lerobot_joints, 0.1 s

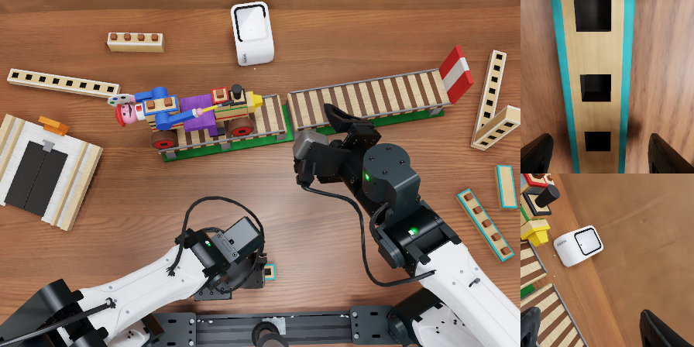R joints 29 58 35 3 3 -54, 321 -82 259, 86 41 -29, 46 -40 79, 57. L joints -52 77 29 -43 -1 36, 105 111 23, 0 0 -100, -100 -2 0, 57. Camera 22 33 910, 31 -2 -95, -3 -100 1
{"right_j1.pos": 29.2, "right_j2.pos": 57.7, "right_j3.pos": 35.1, "right_j4.pos": 3.4, "right_j5.pos": 2.9, "right_j6.pos": -53.8, "right_grip.pos": 55, "left_j1.pos": -51.6, "left_j2.pos": 77.4, "left_j3.pos": 29.3, "left_j4.pos": -42.5, "left_j5.pos": -1.0, "left_j6.pos": 36.0, "left_grip.pos": 55}

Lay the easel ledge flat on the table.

{"right_j1.pos": 29.2, "right_j2.pos": 57.7, "right_j3.pos": 35.1, "right_j4.pos": 3.4, "right_j5.pos": 2.9, "right_j6.pos": -53.8, "right_grip.pos": 56, "left_j1.pos": -51.7, "left_j2.pos": 79.0, "left_j3.pos": 28.3, "left_j4.pos": -40.1, "left_j5.pos": -1.1, "left_j6.pos": 36.0, "left_grip.pos": 56}
